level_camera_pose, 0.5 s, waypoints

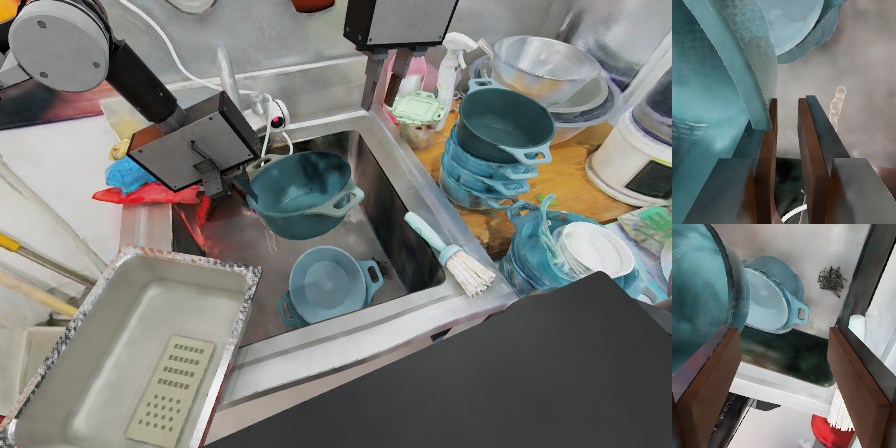R 67 268 446, -16 98 -9, 83 18 52, 37. L -142 393 355, 35 93 7, -92 36 -14, 8. Base. Head -22 53. Camera 772, 1 79 61, 100 -1 0
R517567362484598491583518552037 L465598339535593507408536486008 B500500500 E500500

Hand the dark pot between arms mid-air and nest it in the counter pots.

R506572358485598491583518552037 L468587340518595524402521494000
